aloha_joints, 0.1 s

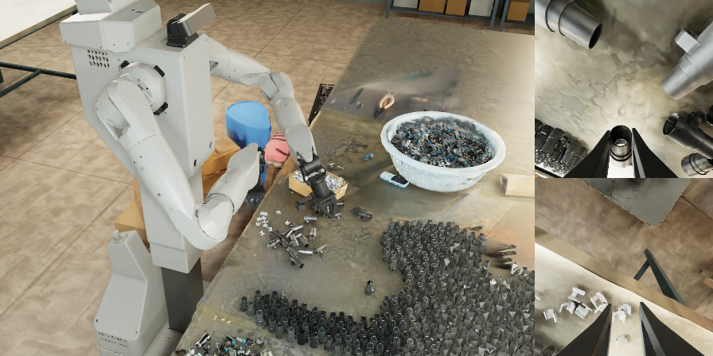R joints -47 -21 94 111 45 28 88, 274 101 49, -1 -2 -100, -52 85 -1, 26. L joints 42 47 -74 -102 -52 10 63, 553 149 45, 41 -2 -91, -58 77 -27, 19. Camera 899 -1446 1310, -29 77 -56, 94 35 0
[0.732, 0.819, -1.287, -1.783, -0.912, 0.176, 1.094, 0.21, -0.828, -0.373, 1.649, 1.941, 0.781, 0.495, 1.532, 0.28]

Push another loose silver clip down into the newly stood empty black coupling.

[0.732, 0.819, -1.287, -1.783, -0.912, 0.176, 1.094, 0.18, -0.838, -0.367, 1.648, 1.932, 0.805, 0.514, 1.509, 0.29]
